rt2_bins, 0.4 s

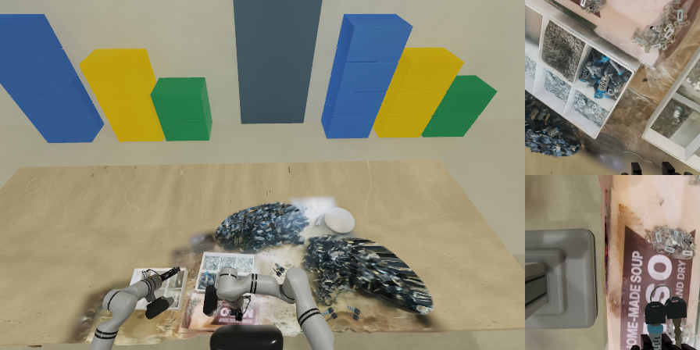R 243 41 82, -3 -7 -100, 100 1 -3, 13. L 394 326 142, 59 -20 -78, -29 85 -44, 26. Camera -42 -28 1208, 68 -3 -73, -3 -100 1

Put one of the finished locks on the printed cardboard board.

0 125 136 116 128 129 142 255 106 130 123 161 148 84 154
